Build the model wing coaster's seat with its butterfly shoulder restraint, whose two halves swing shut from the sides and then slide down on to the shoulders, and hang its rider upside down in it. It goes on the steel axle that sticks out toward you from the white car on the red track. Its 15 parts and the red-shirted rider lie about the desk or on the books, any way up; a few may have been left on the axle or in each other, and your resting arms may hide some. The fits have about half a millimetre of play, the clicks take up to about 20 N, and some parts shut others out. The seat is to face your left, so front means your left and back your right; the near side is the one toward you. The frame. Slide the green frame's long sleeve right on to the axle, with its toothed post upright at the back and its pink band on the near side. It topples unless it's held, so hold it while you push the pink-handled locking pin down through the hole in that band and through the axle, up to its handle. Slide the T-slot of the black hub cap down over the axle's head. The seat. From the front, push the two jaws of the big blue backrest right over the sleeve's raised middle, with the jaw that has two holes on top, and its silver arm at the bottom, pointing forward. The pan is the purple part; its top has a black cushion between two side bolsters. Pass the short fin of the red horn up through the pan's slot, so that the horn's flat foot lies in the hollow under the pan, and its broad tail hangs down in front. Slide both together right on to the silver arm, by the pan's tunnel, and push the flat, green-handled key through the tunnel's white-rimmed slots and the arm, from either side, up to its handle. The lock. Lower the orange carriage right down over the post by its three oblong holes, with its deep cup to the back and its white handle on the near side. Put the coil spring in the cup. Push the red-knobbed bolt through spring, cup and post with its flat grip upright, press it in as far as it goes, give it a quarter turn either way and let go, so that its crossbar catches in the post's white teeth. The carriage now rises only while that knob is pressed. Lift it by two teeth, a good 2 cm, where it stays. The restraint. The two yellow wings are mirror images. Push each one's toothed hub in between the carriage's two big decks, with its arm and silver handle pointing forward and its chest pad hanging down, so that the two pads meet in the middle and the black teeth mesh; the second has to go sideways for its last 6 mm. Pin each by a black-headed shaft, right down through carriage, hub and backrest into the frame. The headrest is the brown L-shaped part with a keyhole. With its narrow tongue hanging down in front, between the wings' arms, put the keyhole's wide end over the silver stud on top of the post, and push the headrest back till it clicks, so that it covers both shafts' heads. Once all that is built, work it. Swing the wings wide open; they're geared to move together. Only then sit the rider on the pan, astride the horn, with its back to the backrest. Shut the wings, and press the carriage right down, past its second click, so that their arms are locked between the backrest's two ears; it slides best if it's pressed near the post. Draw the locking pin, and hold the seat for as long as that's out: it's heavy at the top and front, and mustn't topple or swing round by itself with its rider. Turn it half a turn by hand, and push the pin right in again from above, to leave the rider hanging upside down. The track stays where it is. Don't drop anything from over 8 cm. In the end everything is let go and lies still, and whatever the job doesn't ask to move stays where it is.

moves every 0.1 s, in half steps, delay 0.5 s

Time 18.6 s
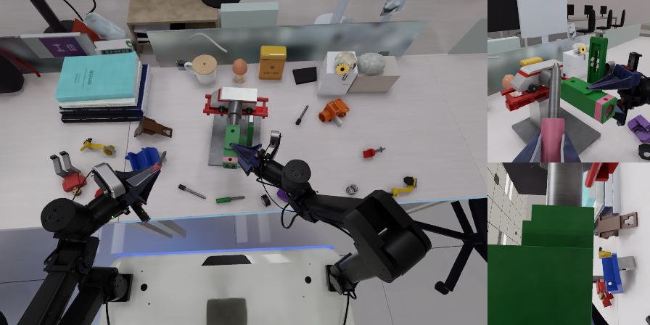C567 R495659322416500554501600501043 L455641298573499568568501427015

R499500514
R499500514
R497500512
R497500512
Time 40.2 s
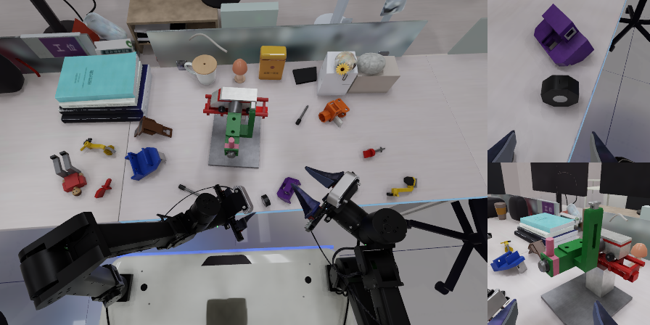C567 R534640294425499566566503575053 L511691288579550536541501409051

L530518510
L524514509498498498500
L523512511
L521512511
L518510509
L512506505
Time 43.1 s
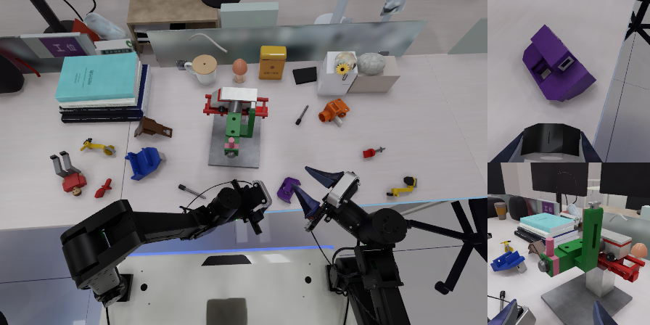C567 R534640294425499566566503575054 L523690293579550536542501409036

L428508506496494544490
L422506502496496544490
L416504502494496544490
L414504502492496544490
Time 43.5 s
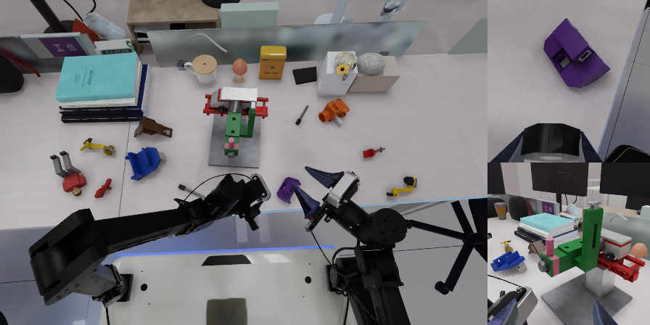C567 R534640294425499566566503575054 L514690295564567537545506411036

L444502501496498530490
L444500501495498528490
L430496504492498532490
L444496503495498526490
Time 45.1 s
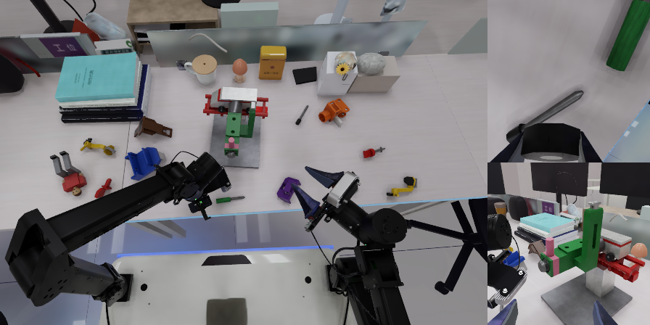C567 R534640294425499566566503575054 L465691297493598517542518411036

L436496497481496525490
L428492494475498527490
L440494493479498521490
L436490491477498523490
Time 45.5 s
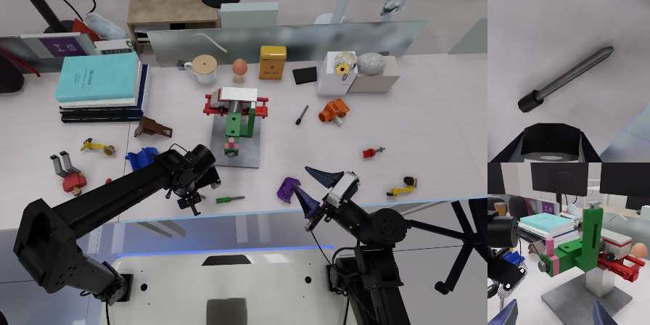C567 R534640294425499566566503575054 L456691298480598506543515411036

L434488491473498523490
L444490489477500519490
L460506490483500513490
L474520491488502509490
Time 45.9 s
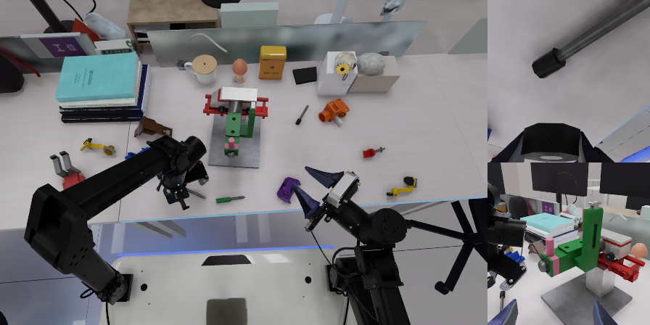C567 R534640294425499566566503575054 L444691298468595494546509411036

L476526493488502509490
L478518495492502508490
L486514495494502506490
L490512495496502506490
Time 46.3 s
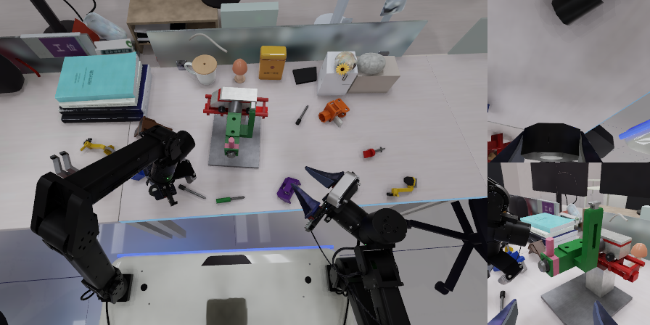C567 R534640294425499566566503575054 L436691298461590482547503412036

L492514496496502506490
L492512496498502506490
L492512496498504504490
L490510495498504504490
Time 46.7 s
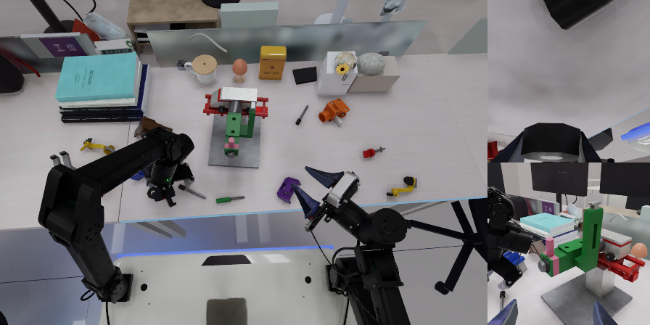C567 R534640294425499566566503575054 L434695297459589478547500412036

L492508496496502506490
L492502496496502506490
L492496496498502504490
L492494498
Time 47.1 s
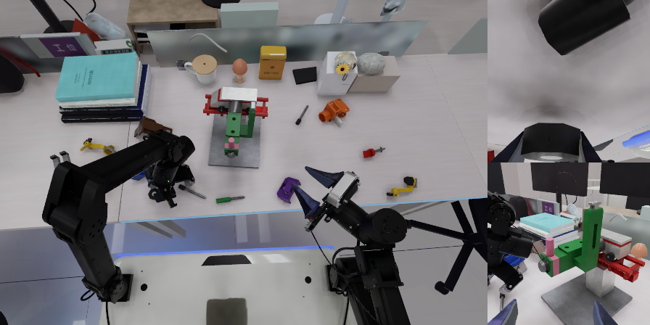C567 R534640294425499566566503575054 L434699297459589478547500412036

L492494496498502504490
L492492496498502504490
L492492496
L496496498
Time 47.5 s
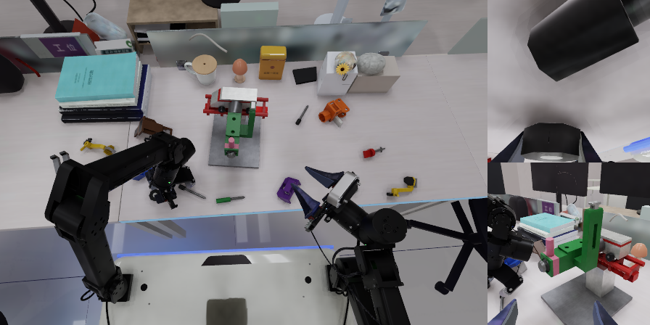C567 R534640294425499566566503575054 L434701297459588478547500412036

hold
hold
hold
L500502500
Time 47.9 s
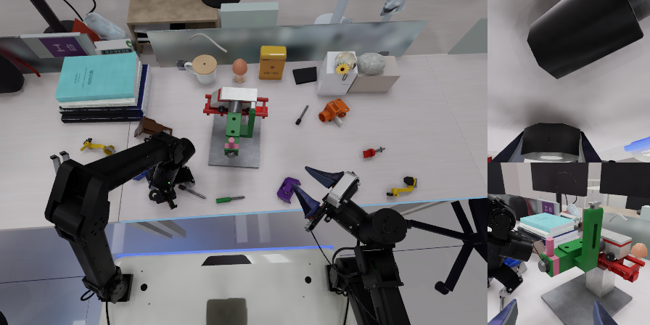C567 R534640294425499566566503575054 L434700297458588478547500412036

L500504500
L500506500
L500510500
L500508500
L500506500
L500504500
L500504500
L500504500
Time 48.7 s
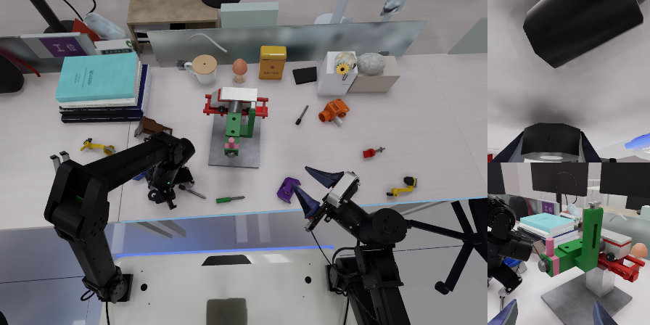C567 R534640294425499566566503575054 L433700296457588478546500411036

L500504500
hold
hold
hold
hold
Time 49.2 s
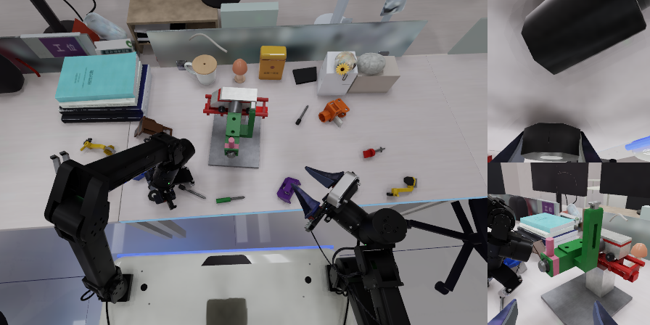C567 R534640294425499566566503575054 L433700297457588478546500411036

L500500500498500502514
L500500500498500502512
L500500500500500500509
hold
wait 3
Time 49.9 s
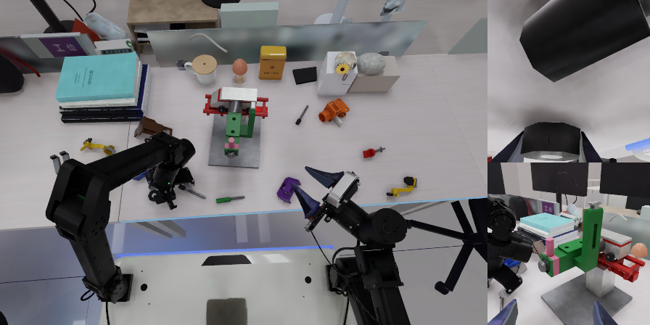C567 R534640294425499566566503575054 L433701297456587477546500411046

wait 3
L514474509
L527448515
L519438513506490498500
L508446500510480497500
L496462496516472493506
L490476497519466489506
L488486497519464487500
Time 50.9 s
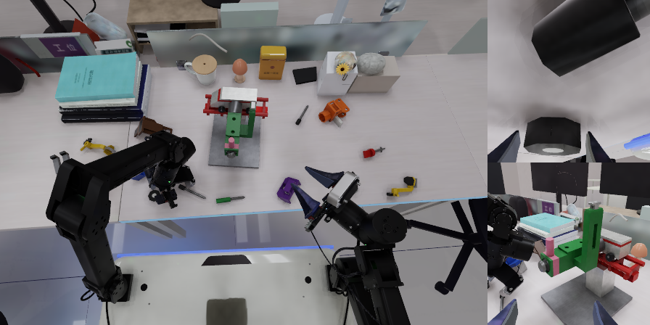C567 R534640294425499566566503575054 L436697299459588478547499412046

L490490497521464487500
L490488499521464487500
L492488502521464487500
L492488502521464487500
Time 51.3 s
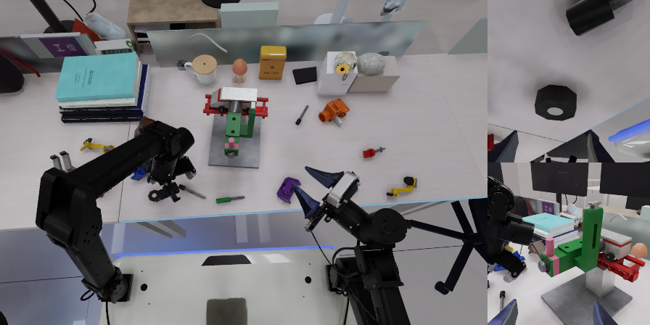C567 R534640294425499566566503575054 L437690298468592480560503420051

L492488502521464485500
L492488502519464485500
L492488502519464485500
L494488504517466485500
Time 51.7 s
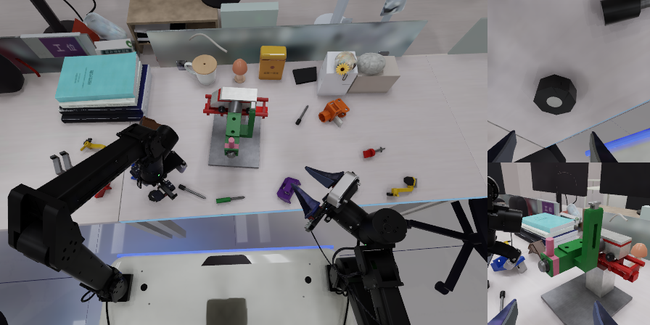C567 R534640294425499566566503575054 L436688297481597485577505437051

L494488504517470487500
L496492506510482493500
L498496506506492498500
L498498506
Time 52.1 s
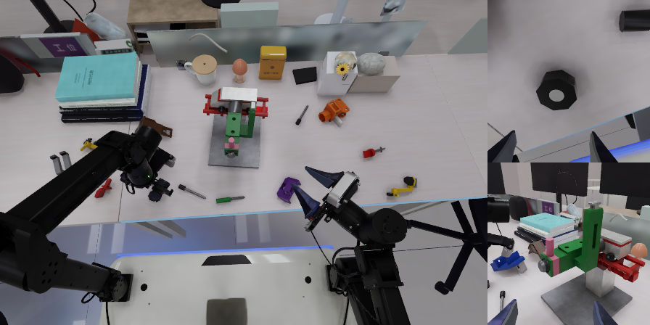C567 R534640294425499566566503575054 L435686296494600494590502456051

L498498504
L498498504
L498498504
L496498504
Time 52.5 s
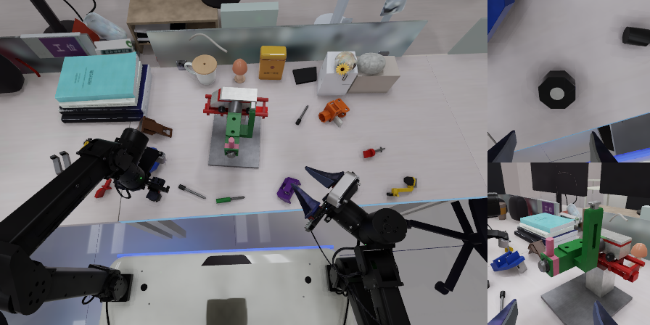C567 R534640294425499566566503575054 L434685296501600500595499468051

L496498502
hold
hold
hold
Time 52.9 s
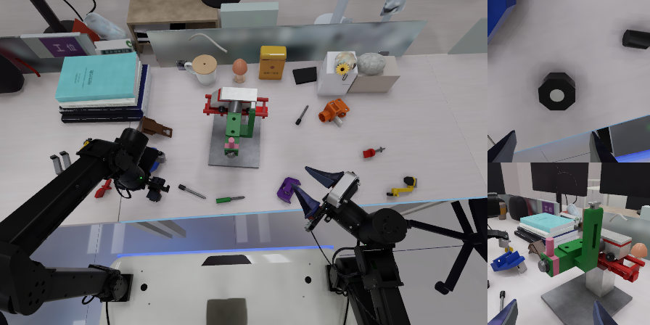C567 R534640294425499566566503575054 L434685296501600500595499469051

hold
L502524500
L502544500498498500500
L502540500
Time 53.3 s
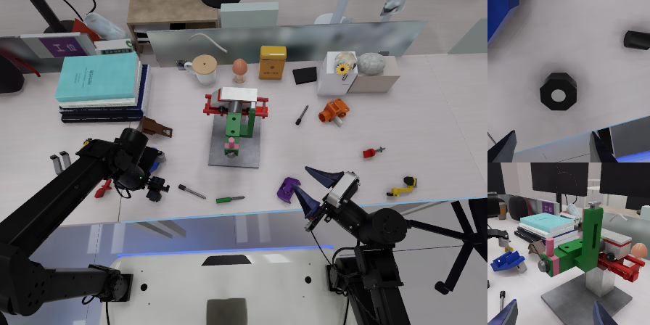C567 R534640294425499566566503575054 L434685296501600501595499469051

L502534502
L502532504
L500534502
L502528500
L502518500
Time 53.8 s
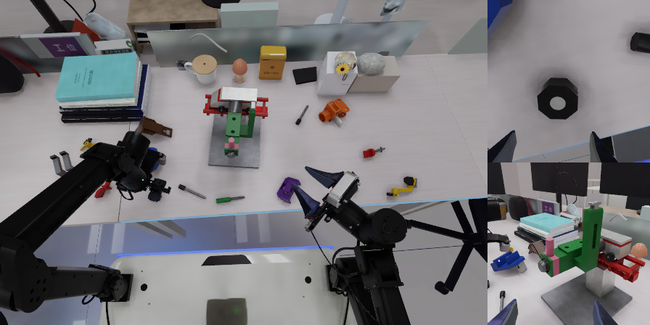C567 R534640294425499566566503575054 L434691296501600500595500470051

L500514500
L500516500
L500520498
L500520498
